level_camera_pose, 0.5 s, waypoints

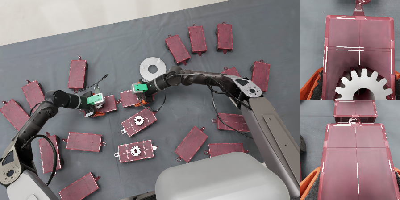R -65 867 278, -74 65 -18, -24 0 97, 75. L -235 886 238, 49 87 11, 24 -1 -97, 75. Camera 923, 0 96 29, 100 0 0
R484717319426565482476500597075 L441721310549587511524499403075

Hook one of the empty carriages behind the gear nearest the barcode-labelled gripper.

R484718320426565481476500597061 L441721310549587510523499403061
